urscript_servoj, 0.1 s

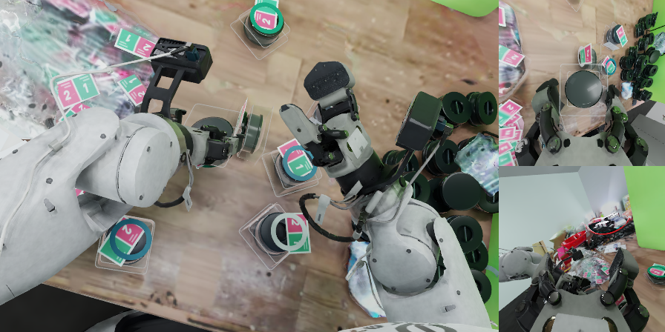R joints -101 -84 79 -107 -60 -33 -4, 402 -45 294, 74 60 29, 66 -61 -44, 109. L joints 58 -54 -34 -102 18 21 -39, 393 29 125, 35 -57 -74, -35 -81 46, 78. Camera 148 201 861, 25 -28 -92, -8 -96 27
servoj([-1.7686, -1.4624, 1.3817, -1.8655, -1.0510, -0.5827, -0.0774]) # right
rq_move(23) # right
servoj([1.0080, -0.9493, -0.5947, -1.7884, 0.3153, 0.3719, -0.6818]) # left
rq_move(90) # left

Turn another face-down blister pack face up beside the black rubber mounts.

servoj([-1.7927, -1.4706, 1.3701, -1.8206, -1.1106, -0.6039, -0.1700]) # right
rq_move(22) # right
servoj([1.0009, -0.9576, -0.7041, -1.7507, 0.1644, 0.3274, -0.7718]) # left
rq_move(176) # left
